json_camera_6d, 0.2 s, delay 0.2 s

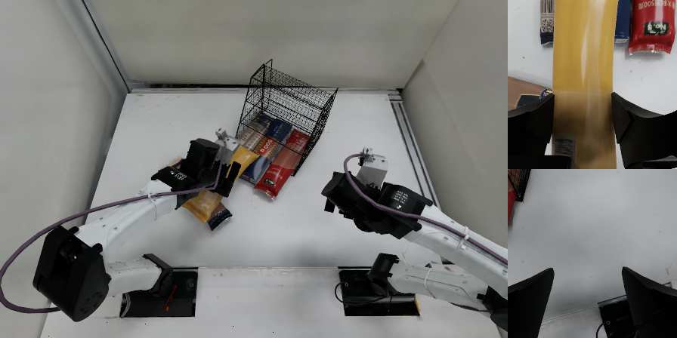R 257 89 735, 19 -22 96, 97 21 -15, 87. L -98 30 834, 33 -15 93, 86 45 -23, 65. Camera 854, 0 -50 -87
{"right": {"position": [0.257, 0.089, 0.735], "rotation": [0.171, -0.953, -0.249, 0.966, 0.211, -0.147], "gripper": 0.087}, "left": {"position": [-0.098, 0.030, 0.834], "rotation": [0.387, -0.880, -0.275, 0.861, 0.452, -0.234], "gripper": 0.065}}

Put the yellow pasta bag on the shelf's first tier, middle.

{"right": {"position": [0.256, 0.087, 0.734], "rotation": [0.176, -0.949, -0.261, 0.966, 0.217, -0.140], "gripper": 0.088}, "left": {"position": [-0.076, -0.002, 0.811], "rotation": [0.350, -0.843, -0.408, 0.839, 0.476, -0.264], "gripper": 0.023}}
